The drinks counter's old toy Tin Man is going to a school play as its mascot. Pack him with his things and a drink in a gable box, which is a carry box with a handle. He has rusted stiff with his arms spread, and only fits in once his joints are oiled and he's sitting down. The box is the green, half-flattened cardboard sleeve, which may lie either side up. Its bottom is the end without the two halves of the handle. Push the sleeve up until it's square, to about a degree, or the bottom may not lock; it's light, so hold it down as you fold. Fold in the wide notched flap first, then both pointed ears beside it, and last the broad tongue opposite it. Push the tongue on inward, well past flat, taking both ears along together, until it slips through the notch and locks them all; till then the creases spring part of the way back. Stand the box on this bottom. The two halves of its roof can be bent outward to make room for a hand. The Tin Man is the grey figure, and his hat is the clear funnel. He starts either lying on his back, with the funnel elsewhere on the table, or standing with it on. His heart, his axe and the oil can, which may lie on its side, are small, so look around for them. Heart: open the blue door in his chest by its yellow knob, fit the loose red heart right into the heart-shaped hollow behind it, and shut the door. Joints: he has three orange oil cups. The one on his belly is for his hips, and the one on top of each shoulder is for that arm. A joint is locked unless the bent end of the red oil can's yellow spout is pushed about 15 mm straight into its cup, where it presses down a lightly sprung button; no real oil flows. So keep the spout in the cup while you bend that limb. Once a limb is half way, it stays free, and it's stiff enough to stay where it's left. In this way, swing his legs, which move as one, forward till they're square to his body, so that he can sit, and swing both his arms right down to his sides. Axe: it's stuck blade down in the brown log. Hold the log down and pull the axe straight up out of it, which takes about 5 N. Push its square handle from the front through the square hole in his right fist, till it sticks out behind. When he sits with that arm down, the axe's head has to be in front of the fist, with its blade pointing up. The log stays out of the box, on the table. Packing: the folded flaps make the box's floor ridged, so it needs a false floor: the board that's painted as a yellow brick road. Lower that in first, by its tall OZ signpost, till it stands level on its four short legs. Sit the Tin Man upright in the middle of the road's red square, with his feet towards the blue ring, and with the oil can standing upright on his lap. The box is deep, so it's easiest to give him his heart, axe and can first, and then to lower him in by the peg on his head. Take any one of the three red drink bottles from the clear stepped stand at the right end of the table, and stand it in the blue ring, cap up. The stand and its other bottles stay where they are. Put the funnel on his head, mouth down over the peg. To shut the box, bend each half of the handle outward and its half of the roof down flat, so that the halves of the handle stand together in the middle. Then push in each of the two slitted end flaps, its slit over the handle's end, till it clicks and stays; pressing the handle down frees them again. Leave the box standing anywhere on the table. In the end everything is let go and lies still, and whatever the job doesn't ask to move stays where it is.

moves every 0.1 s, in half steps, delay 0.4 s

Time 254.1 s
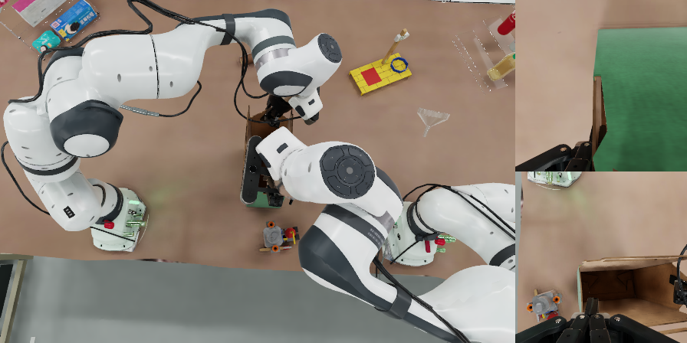C575 R505676292477595522510480598000e624635220 L505717350464593500494497400004e418627316

L480518511505498504496
L480518511505498504496
R504526515501498498500 L480518511505498504496
R507552529500498496500 L480518511505498504496
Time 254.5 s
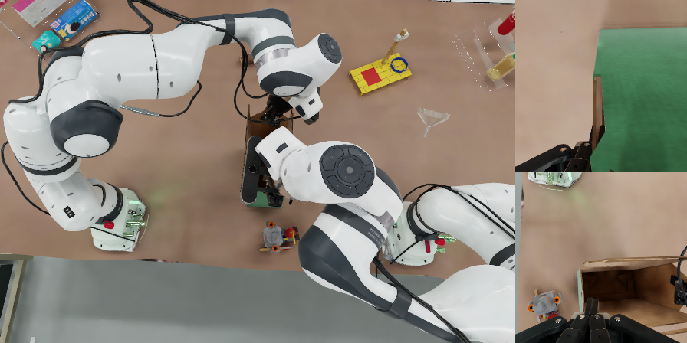C575 R505676292477595522510480597000e623635220 L505717350464593500494498400004e418627316

R510576542501496494500 L480518511505498504496
R511590549499494493500 L480518511505498504496
R513594549499492493500 L480518511505498504496
R512592547499492493500 L480518511505498504496
R488586536499492493500 L480518511505498504496
R465580526499490493500 L480518511505498504496
R448570519498490495500e446484538 L480518511505498504496
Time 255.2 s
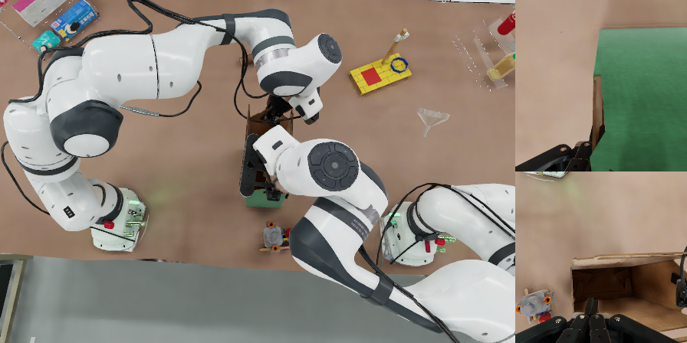C575 R506687299481596522510479597000e620635220 L505717350464593500494498400004e418627316

R445548511498492504500e462486532 L480518511505498504496
R446524505496492514500 L480518511505498504496
R449510497496494520500 L480518511505498504496
R452506494496494524500 L480518511505498504496
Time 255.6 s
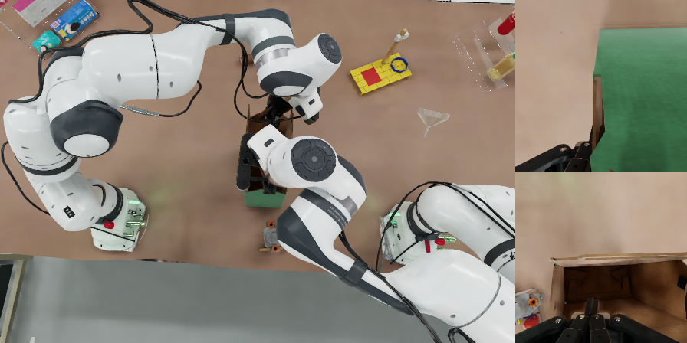C575 R503700304484596523508478597000e615635222 L505717350464593500494498400004e418627316

R456514496498494525500 L480518511505498504496
R461524498499494523500 L480518511505498504496
R470534500500494520500 L480518511505498504496
R476540500499494517500 L480518511505498504496
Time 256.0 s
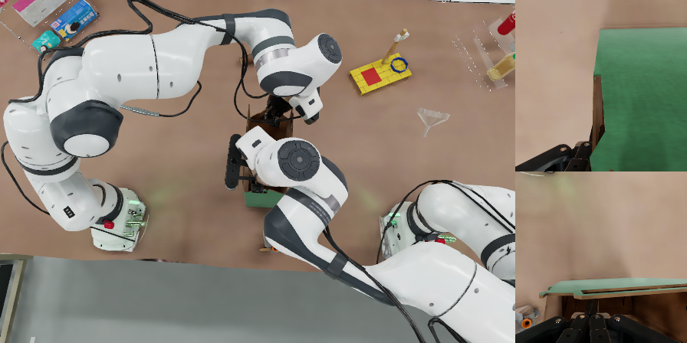C575 R494703305476594522509479597000e611634225 L505717350464593500494498400004e418627316

R484542502501494513500 L480518511505498504496
R490542502500494509500 L480518511505498504496
R497532503500494504500 L480518511505498504496
R501522503 L480518511505498504496
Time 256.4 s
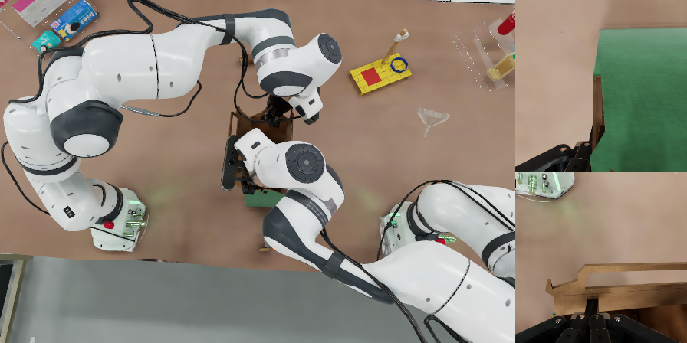C575 R487705304465591522511481598000e611634226 L505717350464593500494498400004e418627316

R505514502 L480518511505498504496
R507510503 L480518511505498504496
R527482503500496489500 L480518511505498504496
R549454504501496477500 L480518511505498504496
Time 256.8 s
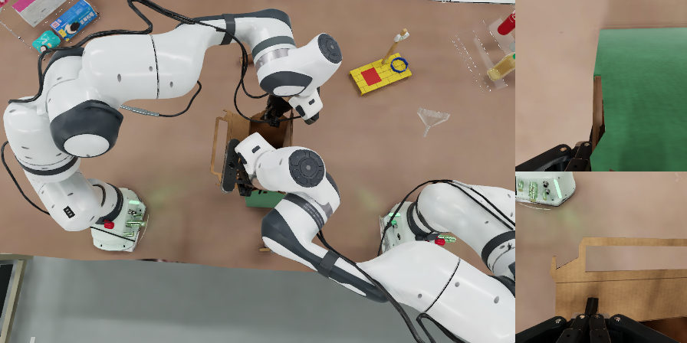C575 R485709304461590522512481598000e610634226 L505717350464593500494498400004e418627316

R578446501499496467500 L480518511505498504496
R595446498499498462500 L480518511505498504496
R587464495500500470500 L480518511505498504496
R595482491501500468500 L480518511505498504496
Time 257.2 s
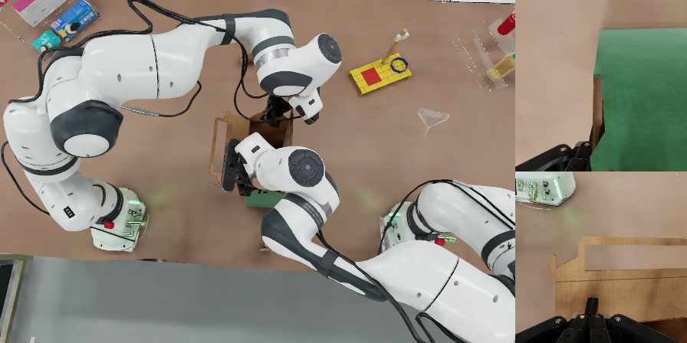C575 R486708305464591522510481598000e611633226 L505717350464593500494498400004e418627316

R606492492502500466500 L480518511505498504496
R596494494503500469500 L480518511505498504496
R600498496503502469500 L480518511505498504496
R609506495502502466500 L480518511505498504496
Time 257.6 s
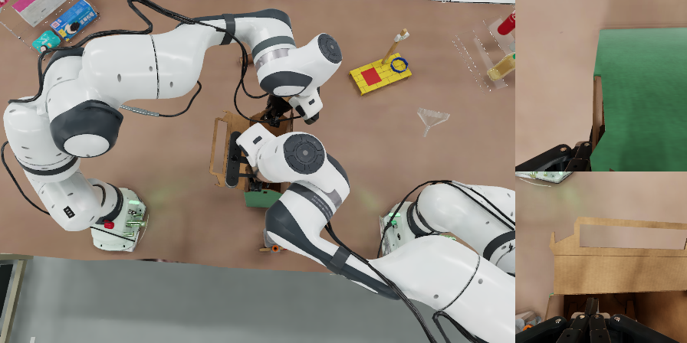C575 R496702305477595520506481598000e613632227 L505717350464593500494498400004e418627316

R598508495502502470500e525504487 L480518511505498504496
R589506495503502479500e534504482 L480518511505498504496
R580504496501502487500 L480518511505498504496
R581506494501500492500 L480518511505498504496
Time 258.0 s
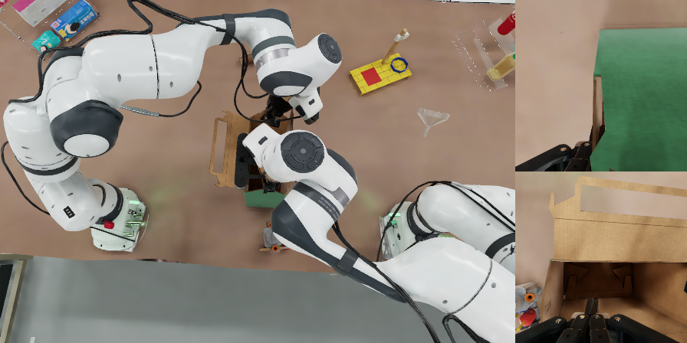C575 R508702305491598520502481598000e615632226 L505717350464593500494498400004e418627316

R583506495501500492500 L480518511505498504496
R583512495501500492500 L478518510505498504496
R580518496503498493500 L478518510505498504496
R575526498502498495500 L478518510505498504496
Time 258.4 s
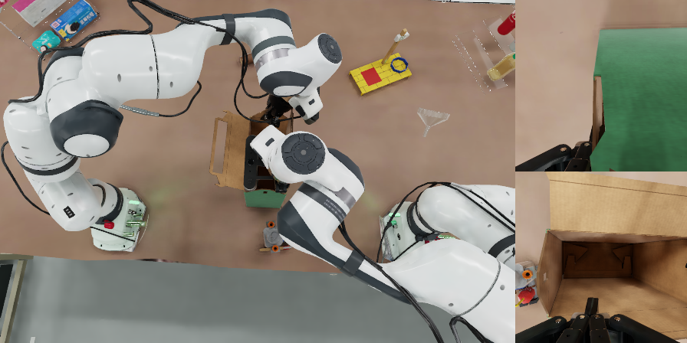C575 R516703305497598520502480598000e618632225 L505717350464593500494498400004e418627316

R571532498502496495500 L477518512504498506496
R561536500502496496500 L477518512504498506496
R552538501 L477518512504500506496
R539526502 L477518512504500506496
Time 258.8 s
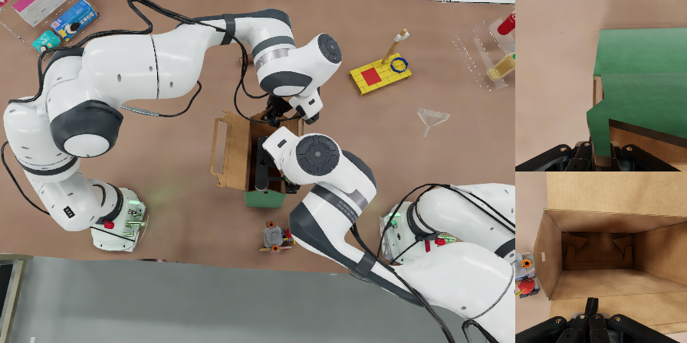C575 R523705304499598520503480598000e622633222 L505717350465593500495498400004e418627316

R530516502 L477518512504500506496
R523508501 L477518512504500506496
R520504500 L477518512504500506496
R501464498501496507500 L477518512504500506496
